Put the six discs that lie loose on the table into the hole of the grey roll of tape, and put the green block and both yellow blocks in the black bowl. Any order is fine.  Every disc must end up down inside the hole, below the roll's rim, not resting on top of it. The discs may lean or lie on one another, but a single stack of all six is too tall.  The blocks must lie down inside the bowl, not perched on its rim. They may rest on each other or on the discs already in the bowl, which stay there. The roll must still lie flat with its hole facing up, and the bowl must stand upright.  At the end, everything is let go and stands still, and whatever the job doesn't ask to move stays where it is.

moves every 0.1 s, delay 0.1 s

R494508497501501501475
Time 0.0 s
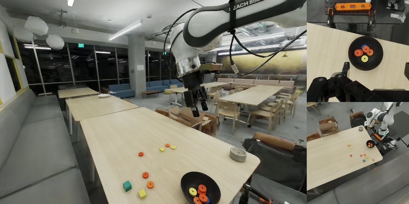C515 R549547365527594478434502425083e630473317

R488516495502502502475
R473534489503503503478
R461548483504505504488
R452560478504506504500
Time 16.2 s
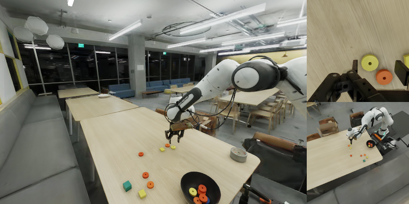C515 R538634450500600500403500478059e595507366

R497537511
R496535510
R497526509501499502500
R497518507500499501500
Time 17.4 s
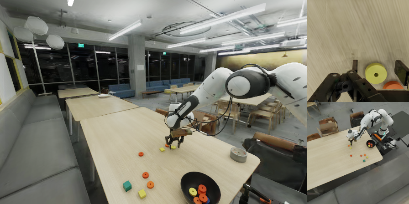C515 R539646451502600500403502478057e592513369

R497503503500500502460
R496501501500500502460
R499490498500500501462
R504480495499500501466
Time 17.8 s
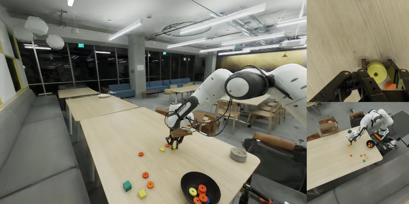C515 R539646452501600500403501477034e592514370

R520474492500500501466
R535469488500500501466
R561471479
R580474471
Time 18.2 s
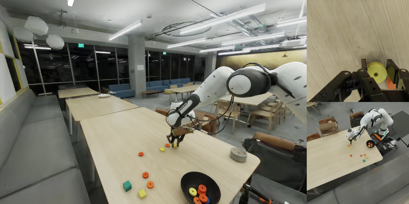C515 R542643453500600501403500476033e595511369

R593476464
R598477459
R598477456
R596477455
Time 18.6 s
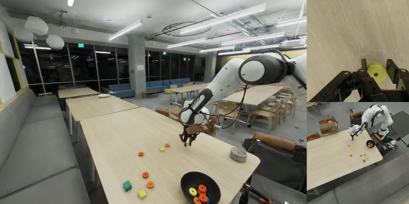C515 R566639450501600500403501476033e605500366

R594477455
R592477456
R591477456
R590477457
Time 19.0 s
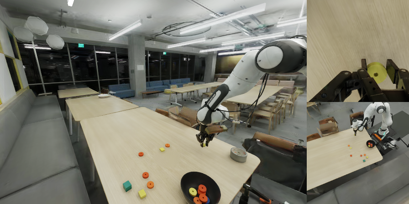C515 R594636442501600500403501476033e616490360

R588480457
R587483458
R580488460
R574491462
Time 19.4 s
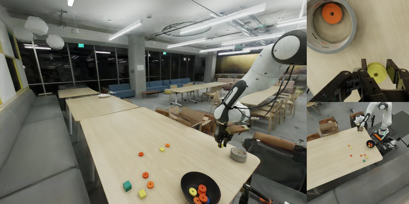C515 R622632435501600499403501476033e626484354

R555493468
R540494473
R520494479
R507493484
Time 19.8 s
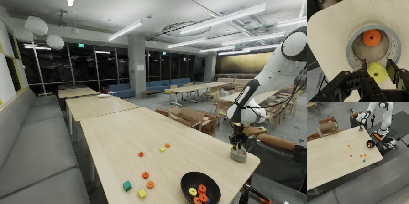C515 R640632429501600499403501476033e632482351

R499493486
R498493487
R498493488
R498493488
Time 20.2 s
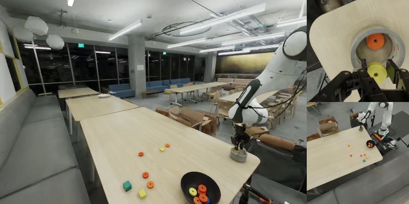C515 R642632428501600499403501476033e633481350

R498494489
R498495492
R499497495
hold
